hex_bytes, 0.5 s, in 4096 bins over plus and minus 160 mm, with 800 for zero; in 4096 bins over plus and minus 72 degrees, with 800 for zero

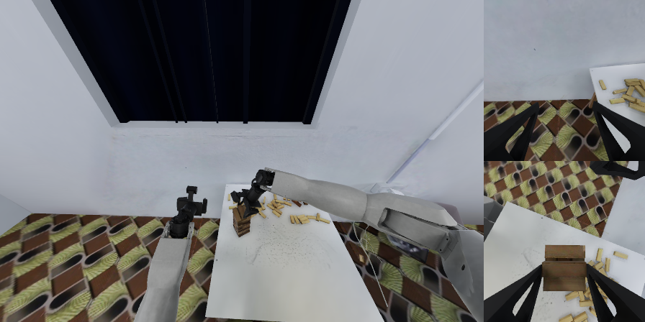R 4 590 374, -47 87 -17, -35 0 93, 69. L -237 582 430, -7 46 89, 99 15 0, 89. Base. Camera 769, 0 61 79, 100 0 0

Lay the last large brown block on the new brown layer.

7D38018638008007FF000800800800800800800033800800800
